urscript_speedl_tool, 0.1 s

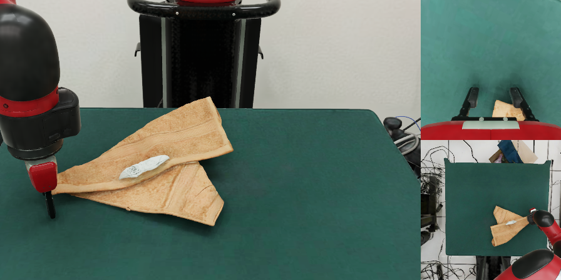R -237 499 551, -1 100 0, -43 0 90, 42. Camera 516, 2 56 83, 100 -3 0

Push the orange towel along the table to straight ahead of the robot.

speedl(in_tool([-0.051, 0.000, -0.001, 0.01, 0.01, 0.22]), a=5)
rq_move(0)
